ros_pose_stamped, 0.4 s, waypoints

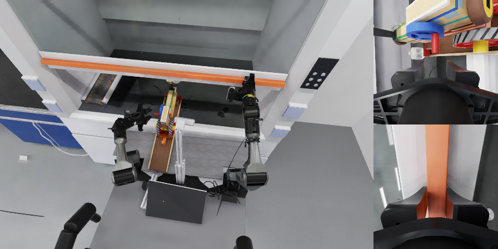R 316 -257 432, 99 6 -11, -11 -1 -99, 20. L 224 233 181, 80 -39 -46, -49 1 -87, 37. Camera -461 -101 1108, 57 10 -82, 17 -98 1
right_pose: {position: {x: 0.3160, y: -0.2569, z: 0.4320}, orientation: {x: -0.544, y: 0.511, z: -0.456, w: 0.485}}
right_gripper: {position: 0.0200}
left_pose: {position: {x: 0.2245, y: 0.2331, z: 0.1808}, orientation: {x: -0.525, y: 0.674, z: -0.466, w: 0.229}}
left_gripper: {position: 0.0368}

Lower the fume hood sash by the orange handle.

right_pose: {position: {x: 0.3203, y: -0.2589, z: 0.3438}, orientation: {x: -0.571, y: 0.541, z: -0.428, w: 0.445}}
right_gripper: {position: 0.0000}
left_pose: {position: {x: 0.2244, y: 0.2331, z: 0.1809}, orientation: {x: -0.525, y: 0.674, z: -0.466, w: 0.230}}
left_gripper: {position: 0.0378}
